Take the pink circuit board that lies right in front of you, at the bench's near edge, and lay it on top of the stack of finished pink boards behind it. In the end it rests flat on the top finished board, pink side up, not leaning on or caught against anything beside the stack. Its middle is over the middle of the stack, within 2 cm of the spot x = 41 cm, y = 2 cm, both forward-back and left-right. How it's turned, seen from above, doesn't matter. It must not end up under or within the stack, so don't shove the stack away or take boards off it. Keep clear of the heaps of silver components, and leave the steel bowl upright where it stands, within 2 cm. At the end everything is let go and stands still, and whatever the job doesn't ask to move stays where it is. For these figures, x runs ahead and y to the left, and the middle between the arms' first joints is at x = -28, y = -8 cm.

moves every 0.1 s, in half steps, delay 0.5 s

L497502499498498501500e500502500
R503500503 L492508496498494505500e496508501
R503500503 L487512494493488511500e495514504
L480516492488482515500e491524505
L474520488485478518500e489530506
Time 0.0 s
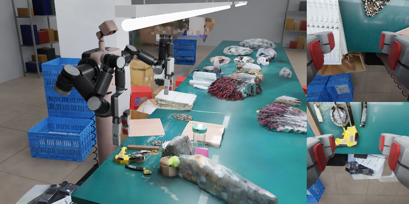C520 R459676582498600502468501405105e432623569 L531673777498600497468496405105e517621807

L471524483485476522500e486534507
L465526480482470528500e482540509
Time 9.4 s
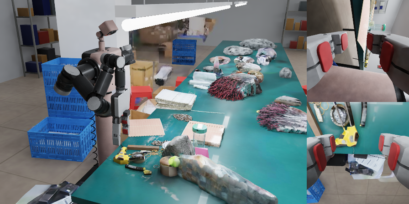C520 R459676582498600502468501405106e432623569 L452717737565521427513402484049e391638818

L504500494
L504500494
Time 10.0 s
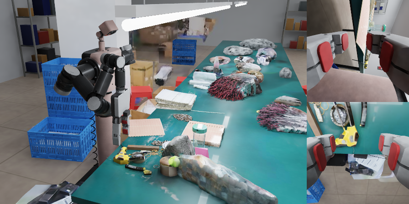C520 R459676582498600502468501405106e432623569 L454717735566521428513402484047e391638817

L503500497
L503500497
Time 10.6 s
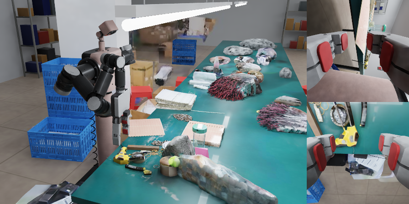C520 R459676582498600502468501405106e432623569 L455717733566521428513402484049e391638816

L503500497
L503500497
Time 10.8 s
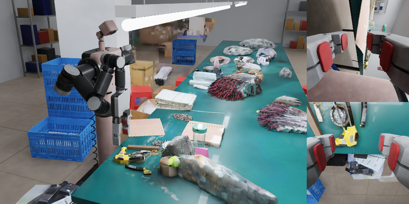C520 R459676582498600502468501405106e432623569 L455717733566521428513402484048e391638816

L503500497
L501500497500500500464
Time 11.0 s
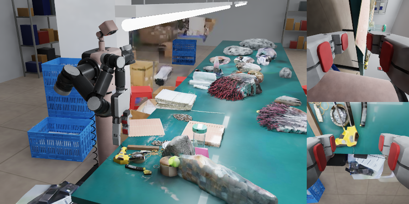C520 R459676582498600502468501405106e432623569 L456717733566521428513402484047e391638816

L500500500500500500463
hold
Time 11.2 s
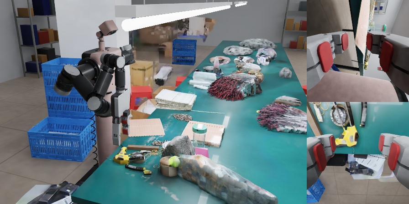C520 R459676582498600502468501405106e432623569 L456717732566521428513402484047e391638816

L500500500502500499508
hold
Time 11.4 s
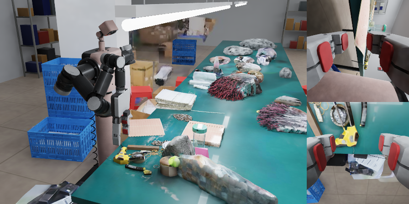C520 R459676582498600502468501405106e432623569 L456717732566521428513402484048e391638816

hold
L500500500500500500507
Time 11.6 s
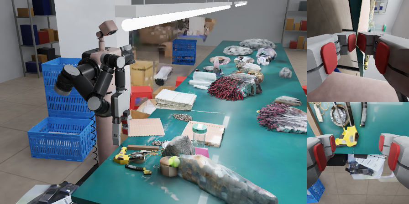C520 R459676582498600502468501405106e432623569 L456717732566520428513402484008e391638816

L500500500500500500506
hold
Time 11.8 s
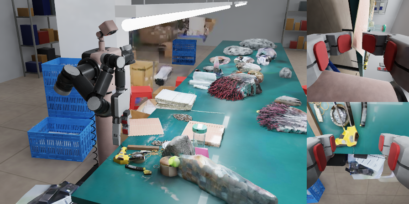C520 R459676582498600502468501405106e432623569 L456717732566521428513402484009e391638816

hold
hold
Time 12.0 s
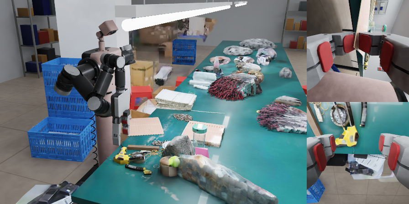C520 R459676582498600502468501405106e432623569 L456717732566521428514402484004e391638816

hold
hold
